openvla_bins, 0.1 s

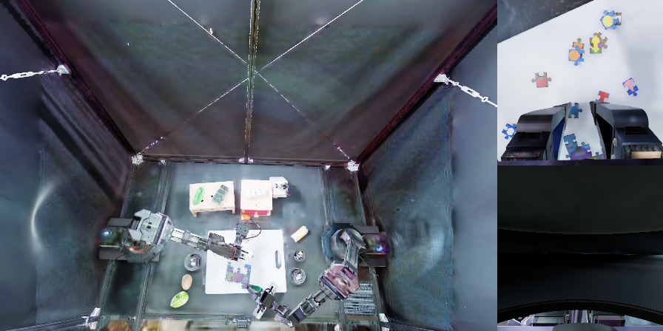R -1 533 1112, -78 -35 52, -57 73 -37, 0. L -55 397 1158, 7 32 94, 93 33 -18, 21. Camera 1252, 4 -44 -90

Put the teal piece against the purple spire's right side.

128 128 128 128 128 128 0 127 128 129 127 128 127 84
